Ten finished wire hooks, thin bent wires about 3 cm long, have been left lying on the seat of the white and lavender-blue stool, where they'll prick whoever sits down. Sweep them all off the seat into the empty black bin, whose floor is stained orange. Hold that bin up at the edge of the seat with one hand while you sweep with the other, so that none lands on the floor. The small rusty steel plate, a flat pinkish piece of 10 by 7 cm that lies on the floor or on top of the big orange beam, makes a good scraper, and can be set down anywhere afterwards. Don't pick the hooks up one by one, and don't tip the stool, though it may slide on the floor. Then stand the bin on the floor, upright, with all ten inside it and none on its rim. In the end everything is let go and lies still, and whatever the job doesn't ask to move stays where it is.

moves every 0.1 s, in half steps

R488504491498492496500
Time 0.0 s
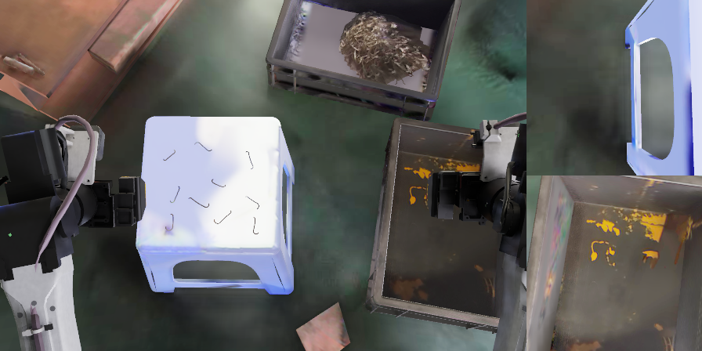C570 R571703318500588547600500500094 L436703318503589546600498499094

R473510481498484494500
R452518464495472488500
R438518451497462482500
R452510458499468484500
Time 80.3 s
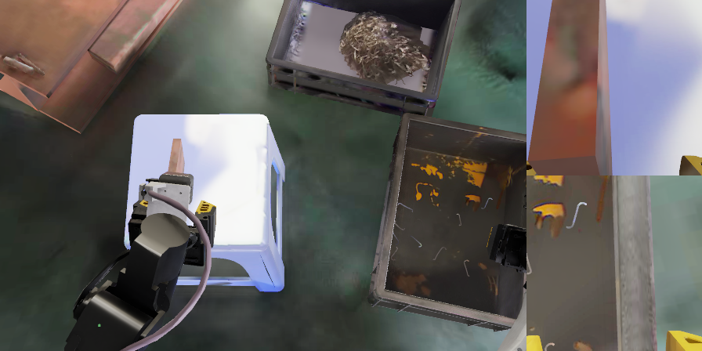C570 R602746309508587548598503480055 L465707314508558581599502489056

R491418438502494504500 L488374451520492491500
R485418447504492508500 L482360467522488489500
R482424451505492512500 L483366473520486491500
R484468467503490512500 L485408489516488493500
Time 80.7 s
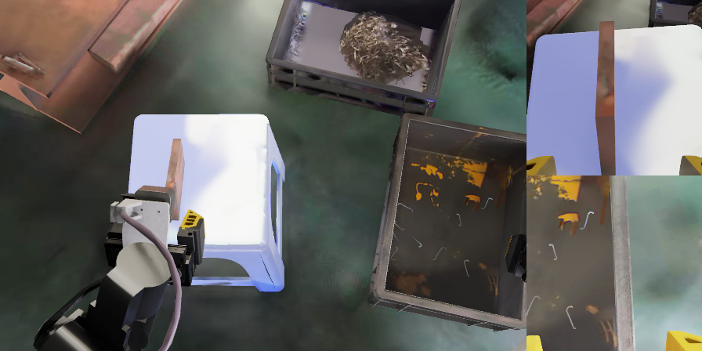C570 R601725302509583554598503479055 L464687306510550586599498490056

R489506482498490510500 L490448500512490495500
R489538488491492512500 L492484504504492500500
R491546486487494513500 L496488504
R493546486487496513500 L496486502
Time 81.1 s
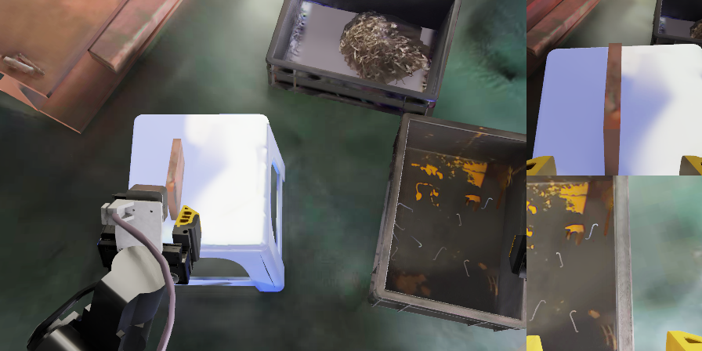C570 R601722302508581557598503481055 L463685306508548588600497493056

R493546486487496513500 L496488502
R493546486487496513500 L498486502
R493546486487496513500 L498486502
R493546486487496513500 L498486502
R495544488489496513500 L498486502
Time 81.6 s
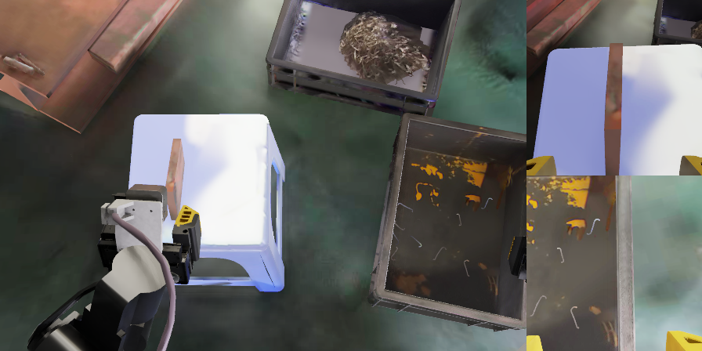C570 R601724301506583556598504483056 L463685306507548588600497493056

R494536490490498510500 L498486502
R494526492492498506500 L498488502
R494520492494500506500 L498488500
R494520492494500506500 L498488500
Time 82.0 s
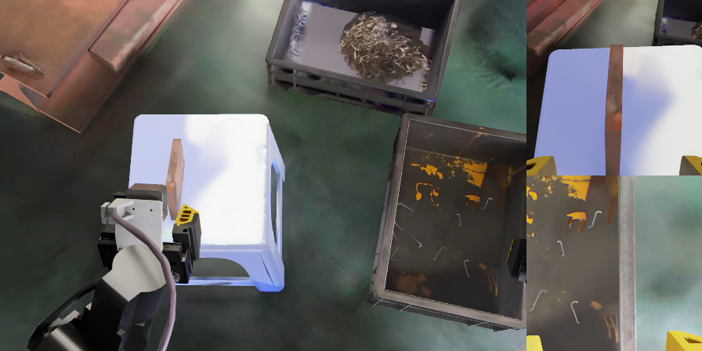C570 R601725301505584555598505483056 L463685306507548588600497494056

R494520494494500506500 L498488500
R496520494496500506500 L498488500
R496520494496500506500 L498488500
R494520494496500506500 L498488500
R494520494494500506500 L498492500
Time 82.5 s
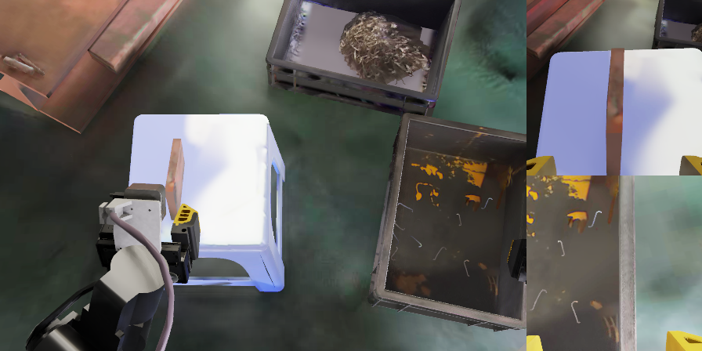C570 R601725301505584555598505483056 L463684306507547588600497494056

R494520494494500506500 L500496502
R494520494494500506500
R494520494494500504500
R494520494494500504500
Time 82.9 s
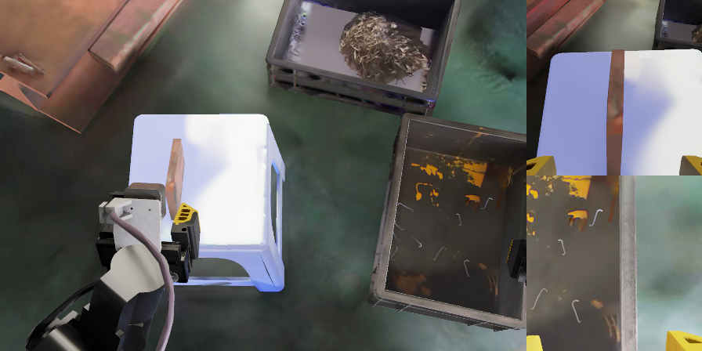C570 R600726301504584554598506483056 L463683306507547588600497494056

R496518494496500504500
R498516494
R496514496
R498512496
R498514496
R498512496
R498512496
R498512496
R498512496
R498512496
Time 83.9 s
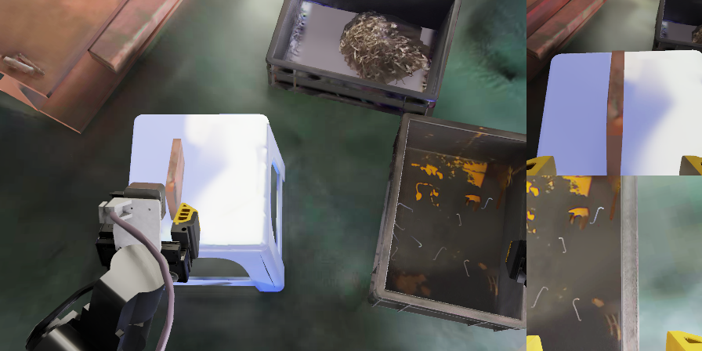C570 R600727300504584554598506484056 L463683306507547588600497494056

R498512496
R498508498
R500504498
hold
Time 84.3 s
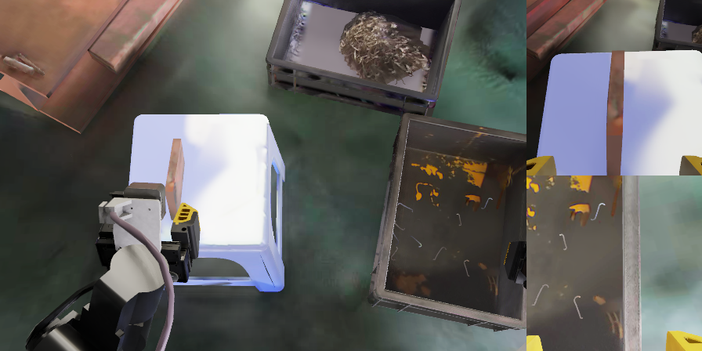C570 R600727300503585553598507484056 L463683306507547588600497494056

hold
hold
hold
hold
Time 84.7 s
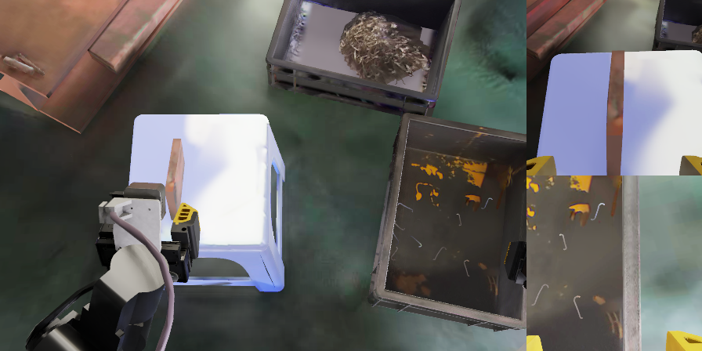C570 R600727300503585553598507484056 L463683306507547588600497494056

done
